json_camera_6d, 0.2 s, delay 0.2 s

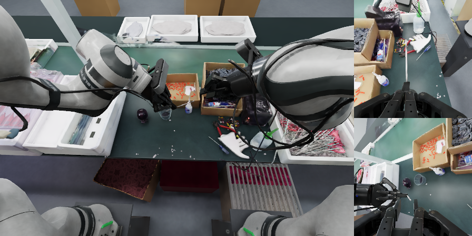R 99 -83 528, -61 10 79, 76 37 54, 29. L -16 -45 621, 63 44 64, -11 86 -50, 2. Camera 702, -2 -52 -85
{"right": {"position": [0.099, -0.083, 0.528], "rotation": [0.238, -0.923, 0.301, 0.758, 0.370, 0.537], "gripper": 0.029}, "left": {"position": [-0.016, -0.045, 0.621], "rotation": [0.768, -0.247, -0.591, -0.106, 0.861, -0.497], "gripper": 0.002}}

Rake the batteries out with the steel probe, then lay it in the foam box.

{"right": {"position": [0.085, -0.075, 0.527], "rotation": [0.240, -0.921, 0.308, 0.722, 0.382, 0.577], "gripper": 0.030}, "left": {"position": [-0.008, -0.044, 0.598], "rotation": [0.698, -0.345, -0.627, -0.049, 0.851, -0.522], "gripper": 0.000}}
